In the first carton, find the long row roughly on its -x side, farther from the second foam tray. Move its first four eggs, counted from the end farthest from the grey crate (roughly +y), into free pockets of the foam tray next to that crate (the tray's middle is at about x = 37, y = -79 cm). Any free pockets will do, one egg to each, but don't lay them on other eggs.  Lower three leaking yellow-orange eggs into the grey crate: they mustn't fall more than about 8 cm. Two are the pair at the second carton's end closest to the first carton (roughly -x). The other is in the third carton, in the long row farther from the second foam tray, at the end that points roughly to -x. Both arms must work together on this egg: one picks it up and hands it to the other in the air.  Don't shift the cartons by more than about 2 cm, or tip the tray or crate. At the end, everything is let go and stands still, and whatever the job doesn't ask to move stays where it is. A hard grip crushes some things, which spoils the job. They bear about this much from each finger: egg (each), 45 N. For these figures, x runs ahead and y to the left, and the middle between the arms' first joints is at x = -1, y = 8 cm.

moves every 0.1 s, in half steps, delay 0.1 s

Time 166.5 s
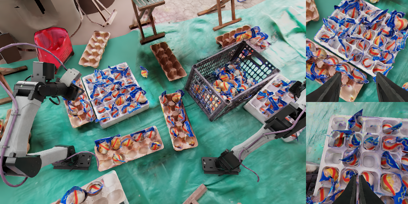C562 R710698375540578548574503433003 L413671356532580550586498448046

R552444508513516479500
R551440509514514478500
R551436512516512476500
R548434512516512476500
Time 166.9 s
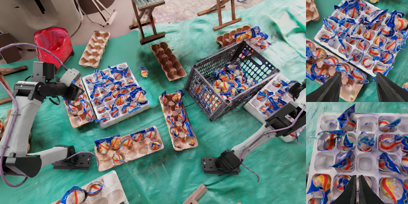C562 R714704375542580544571502429003 L413671356532580550586498448046

R546428513517510475500
R546422513517510475500
R548420515519510473500
R548420515519510473500
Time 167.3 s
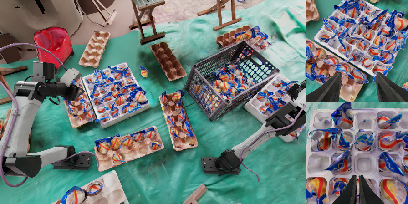C562 R716708375542580542569502427003 L413671356532580550586498448046

R546422513517508475500
R544418513517508475500
R539414512517506475500
R535410510517506475500
